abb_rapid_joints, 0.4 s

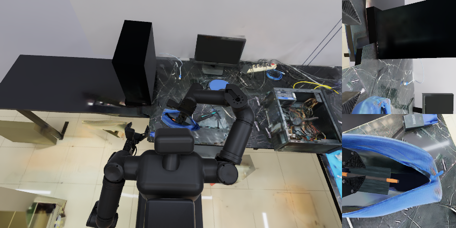R joints 68 -156 -61 -100 -109 59 -4, 413 -53 84, 3 12 -99, 93 -38 -1, 15. L joints 46 14 5 -147 12 23 -1, 369 223 118, 95 -15 -28, -15 -99 0, 108. Camera -174 -4 1212, 50 2 -87, 6 -100 1
T_ROB_R: MoveAbsJ [68.4,-156.0,-61.4,-100.3,-108.6,58.9,-3.8], vmax, fine, tool0;
T_ROB_R: g_MoveTo 14.8;
T_ROB_L: MoveAbsJ [46.1,14.1,5.3,-147.0,12.0,22.8,-0.9], vmax, fine, tool0;
T_ROB_L: g_MoveTo 108.0;

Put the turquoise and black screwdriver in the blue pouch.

T_ROB_R: MoveAbsJ [58.6,-153.2,-65.0,-102.9,-104.0,65.8,8.3], vmax, fine, tool0;
T_ROB_R: g_MoveTo 29.8;
